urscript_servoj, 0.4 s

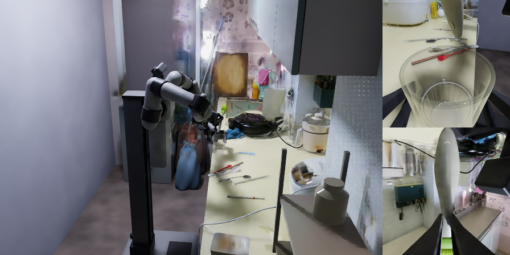R joints -80 23 -103 -126 -109 18 -53, 363 195 226, 68 68 -26, -70 71 1, 10. L joints -52 64 -107 -78 66 -66 -46, 355 184 75, 25 -96 -13, -97 -26 0, 79. Torso joints 609. Base. Camera 374 -1774 882, -9 93 -34, 100 10 0
servoj([-1.3971, 0.4091, -1.8040, -2.1982, -1.9019, 0.3175, -0.9196]) # right
rq_move(225) # right
servoj([-0.9039, 1.1152, -1.8596, -1.3698, 1.1451, -1.1602, -0.8075]) # left
rq_move(32) # left
set_torso([0.609])
set_base([0.000, 0.000, 0.0000])

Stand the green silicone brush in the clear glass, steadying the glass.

servoj([-1.3187, 0.3606, -1.8628, -2.1092, -1.9697, 0.3543, -0.9295]) # right
rq_move(255) # right
servoj([-0.9039, 1.1152, -1.8596, -1.3698, 1.1431, -1.1609, -0.8052]) # left
rq_move(112) # left
set_base([0.000, 0.000, 0.0001])
